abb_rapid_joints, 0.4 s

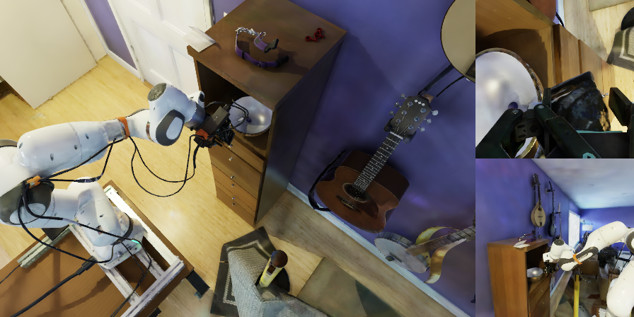R joints -11 -25 3 -146 -31 147 -70, 502 -111 343, 41 -35 -84, -90 0 -44, 61. Camera 108 -554 1327, 33 31 -89, 69 -72 0
MoveAbsJ [-11.3,-24.5,3.2,-146.2,-31.1,146.9,-69.7], vmax, fine, tool0;
g_MoveTo 60.8;

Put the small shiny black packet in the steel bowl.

MoveAbsJ [-13.5,-23.0,5.1,-146.0,-37.3,151.3,-68.0], vmax, fine, tool0;
g_MoveTo 22.4;
